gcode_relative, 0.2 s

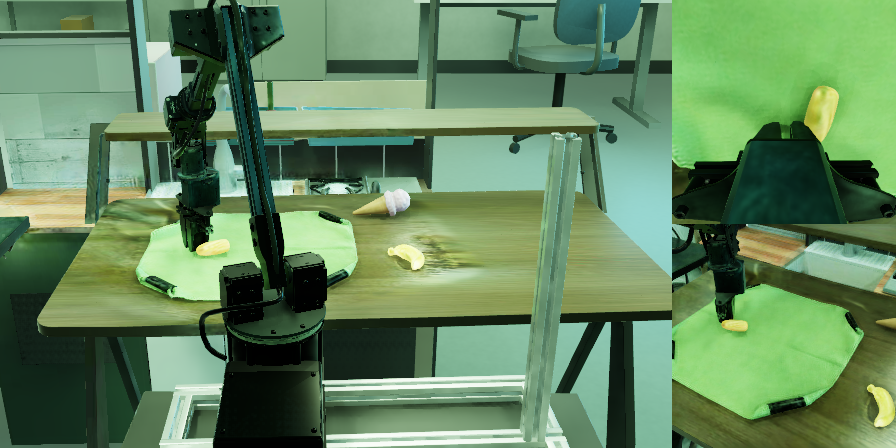R 336 125 19, 0 0 -100, -84 -54 0, 10. Camera -663 -38 445, 93 -3 -38, -3 -100 0

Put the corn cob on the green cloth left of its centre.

G91 G1 X-2.0 Y-2.7 Z12.7 A-0.1 B0.5 C-3.4 S51.1
